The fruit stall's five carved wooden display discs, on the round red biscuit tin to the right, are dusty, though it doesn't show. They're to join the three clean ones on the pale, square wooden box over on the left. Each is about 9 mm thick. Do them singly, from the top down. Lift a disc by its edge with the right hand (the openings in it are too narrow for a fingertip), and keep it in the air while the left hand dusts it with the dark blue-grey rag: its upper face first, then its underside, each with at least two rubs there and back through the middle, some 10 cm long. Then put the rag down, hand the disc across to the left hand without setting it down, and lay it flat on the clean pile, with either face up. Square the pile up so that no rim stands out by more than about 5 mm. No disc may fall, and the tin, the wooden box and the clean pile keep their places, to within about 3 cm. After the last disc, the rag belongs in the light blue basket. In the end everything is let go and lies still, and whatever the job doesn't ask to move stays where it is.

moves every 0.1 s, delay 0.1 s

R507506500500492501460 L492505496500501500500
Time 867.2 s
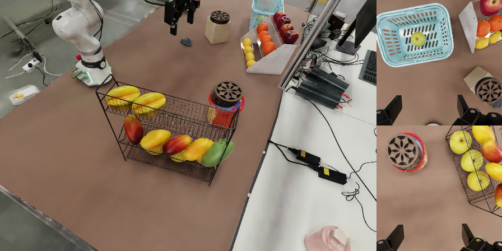C554 R499594414499600504440503420086e402550473 L630594656495600502459500409086e531551708

R515513501501484502460 L485511492500502500500
R521518501501477503460 L478516488500504499500
R527521500501473503460 L473517486499504499500
R529521498501472503469 L469517486499504498500
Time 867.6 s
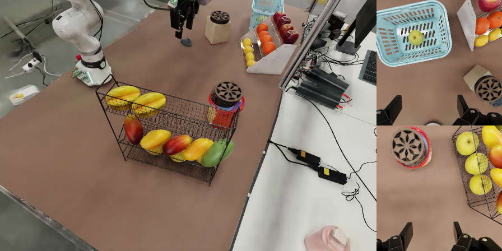C554 R503599416496600506455503411054e406552472 L627598653494600503457500410086e529551708

R529519497500471503478 L468517488499504498500
R528518496500471503488 L468517488499503498500
R527517495499471503500 L468517488498503498500
R527517494498470504500 L468518488498503498500
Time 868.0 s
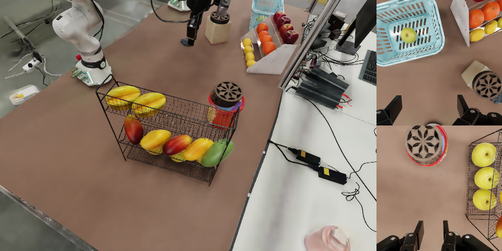C554 R511606417492600506481505402032e413555469 L620603650495600503452500412086e523549710

R526517494498470504500 L468518488498503498500
R527517494498470504500 L468518487498503498500
R526517495498471504500 L468518487498502498500
R526516494497471504500 L468518486498502498500
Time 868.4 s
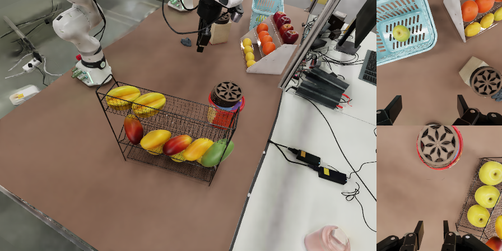C554 R518613417488599503509504400033e420559467 L612609646496600503448501415086e517548712

R526516494497471504500 L468518486498502498500
R526516494497471504500 L468517486497502499500
R527516494497470504500 L469517486497502499500
R528517494496470503500 L469517487497502499500
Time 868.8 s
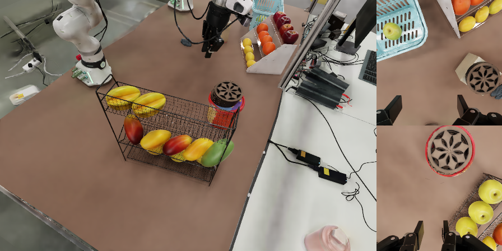C554 R525619417484599498536504407033e427563466 L604614642496600503445500417086e513547713

R528517494496470503500 L470517487498502498500
R529517494496471502500 L469517486498503498500
R530517494496471502500 L469517486498503498500
R530517494496471501500 L469517486497502498500
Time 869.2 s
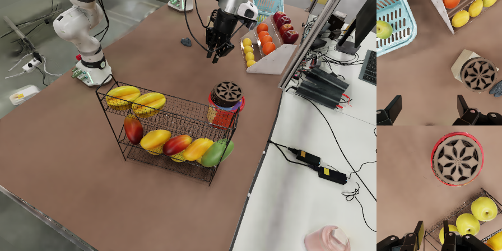C554 R532625418483598491561504420033e432567465 L596620638497600503441501419086e509547715

R530518494496470501500 L470517486497502498500
R530518494496470501500 L470517487497502499500
R530517494495470501500 L470517487498502499500
R530517494495471501500 L470516487498502499500
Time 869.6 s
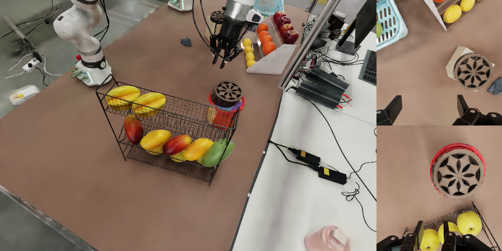C554 R539632418485598484580503441033e436571466 L589626634497600503438500422086e506546716

R530517495495471501500 L470516486497502498500
R529518495495471501500 L470516486497502498500
R529518494495470501500 L470516486497502498500
R527519493495470500500 L470516487498502499500
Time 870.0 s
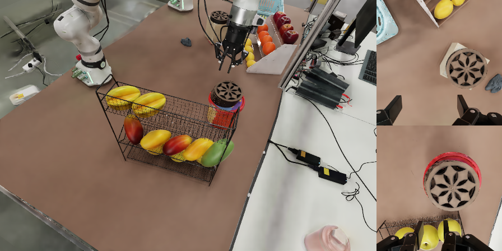C554 R547638418489597478594502465033e439573466 L581631630498600502435500424086e503546717

R526520491495470500500 L470516486498503499500
R523520488495470500500 L471516486497503499500
R521520486496470500500 L471516486497502499500
R519520482496471500500 L471516487497502499500
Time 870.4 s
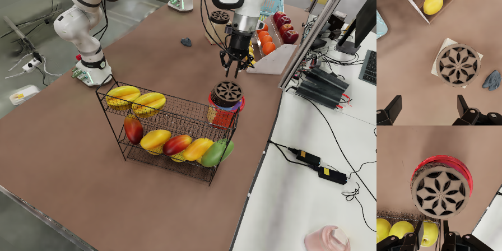C554 R555644416497596472600501493033e440575465 L573636626498600502431500427086e501546717

R517519479496471500500 L471516487498502498500
R514518477496471500500 L471515487498502498500
R511515478496473499500 L473514487498502499500
R508512482497478499500 L478510490497501499500
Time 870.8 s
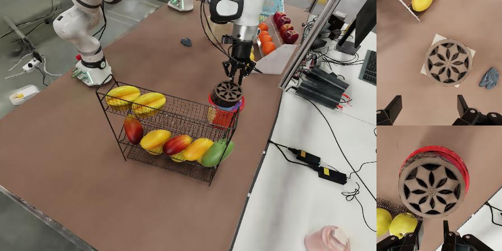C554 R560650410505595469598501520033e440576463 L566642622499600502429501430086e500547717

R506509485497485499500 L483508492
R504506488498489500500 L486505494
R504505490498492500500 L488504495498500499500
R505505490499494500500 L488502495
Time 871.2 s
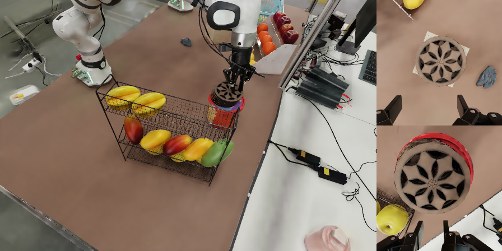C554 R561653406509595469595501531033e440576461 L562645620499600502427501431086e500547717

R505505490499495499500 L489502494
R506505489499495499500 L489502494
R507504489499495499500 L490502494
R507503490499496499500 L491502495
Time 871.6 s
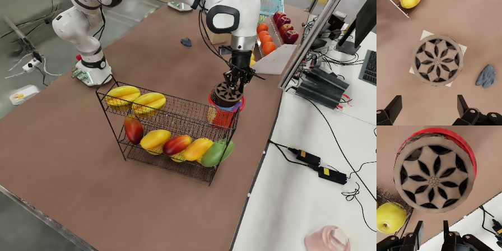C554 R561655404510595469594501533033e440577460 L560646620500600502427501432086e500547717

R506501492499496499500 L493501496
R506499494499497499500 L494500496
R506498495499497499500 L495499497
R506497496 L495499497
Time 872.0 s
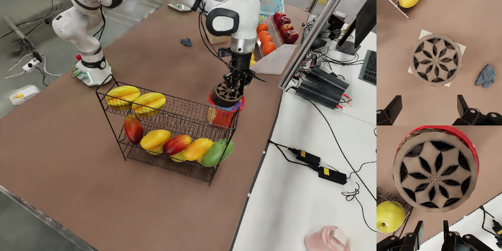C554 R561655403510595469594501534033e440578459 L560646619500600502427501432086e499547717

R506497496 L495499498
R505498496 L496499499
R503500497 L498499500
R502501498
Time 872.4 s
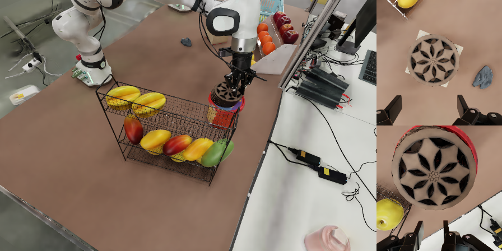C554 R562655402511594469593501536033e440578459 L559646618500600500428500431086e499547718

hold
hold
hold
hold
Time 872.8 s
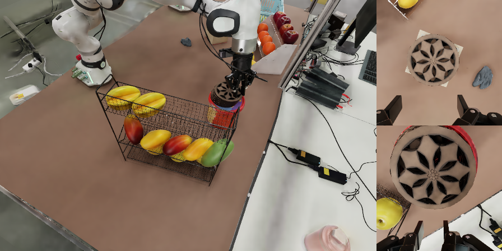C554 R563655402512594469593501537033e441579458 L558646618500600500428500431086e498547718

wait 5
R502504492 L488501494500504500500
R506509483 L475501487500508500500
R508518479 L464502482500511500500
R509525477 L458502479500513500500
R506526486 L458502479500513500500
R505522495 L459502479500513500500
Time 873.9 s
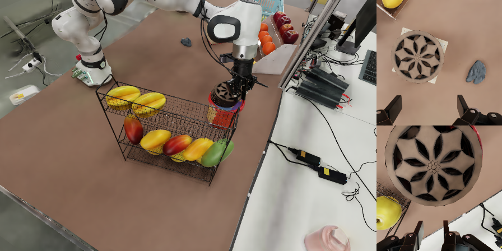C554 R564661397511594469593501536033e443582456 L546646613501600500421501439086e497547718

R502515503 L460504479500513501500
R499509507 L460505479500513501500
R498505508 L461511480500513501500
R496504508 L461515481500513501500
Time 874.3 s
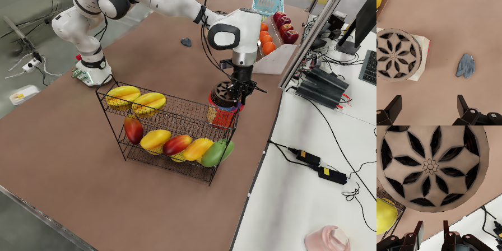C554 R565665397512594469593501538033e444585455 L534648608501600500415501448086e497547717

R495502507 L463522485500514502500
R494501505 L465528489500514502500
R494500505 L469534494500514502500
R494499504 L471538497500514501500
